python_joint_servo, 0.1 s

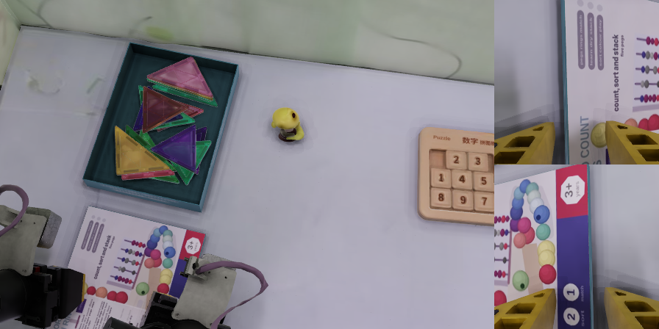R joints 77 100 49 -17 27 83, 154 93 21, 53 21 -82, -12 -94 -32, 33. L joints 36 64 22 -42 31 36, 171 248 23, 37 -37 -85, -11 -93 35, 35. Camera 56 -2 817, 35 4 -94, 11 -99 0
right.servo_j([1.338, 1.749, 0.858, -0.298, 0.478, 1.455])
right.gripper.move(0.033)
left.servo_j([0.621, 1.119, 0.388, -0.732, 0.537, 0.631])
left.gripper.move(0.035)

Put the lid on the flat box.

right.servo_j([1.344, 1.756, 0.855, -0.282, 0.482, 1.458])
right.gripper.move(0.034)
left.servo_j([0.609, 1.119, 0.386, -0.720, 0.532, 0.611])
left.gripper.move(0.034)
